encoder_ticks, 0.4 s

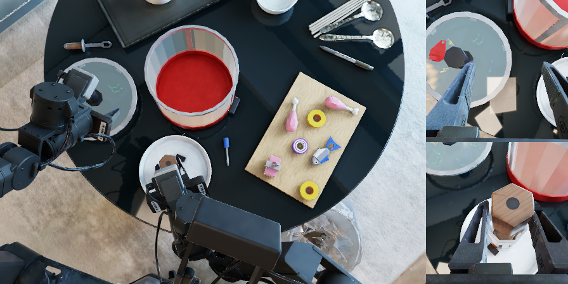R joints 72 120 -61 -52 -39 -15, 284 131 165, 67 56 -50, 64 -77 0, 35. L joints -7 66 -40 -6 3 1, 352 298 202, 64 -6 -76, -9 -100 0, 64. Camera 239 19 960, 15 6 -99, 34 -94 0
2872,3416,1349,1454,1608,1880,35,1963,2802,1593,1976,2084,2057,64

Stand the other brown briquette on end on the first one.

2865,3418,1352,1449,1623,1879,9,1963,2802,1593,1976,2084,2057,65
